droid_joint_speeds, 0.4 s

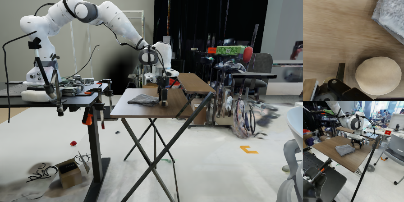R joints -8 65 -2 -72 1 136 -19, 717 -108 16, -2 0 -100, -17 99 1, 87. Camera 697 -1203 357, -4 96 -28, 100 4 0

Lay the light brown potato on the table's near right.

[0.00, -0.01, 0.00, -0.01, 0.00, 0.00, 0.00, 0.00]
